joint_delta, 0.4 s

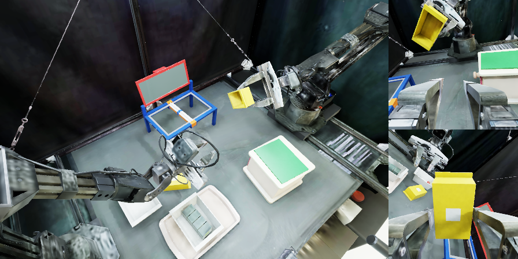R joints -16 -43 73 -5 -23 -41, 76 -165 240, 22 97 -14, 70 -6 71, 54. L joints -2 0 55 -10 -47 16, 14 32 185, 9 -98 -15, -98 -6 -18, 27. Camera -246 265 681, 53 -38 -76, -59 -81 0

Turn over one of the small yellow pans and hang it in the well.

R573675473506324667459 L438561539465308388499
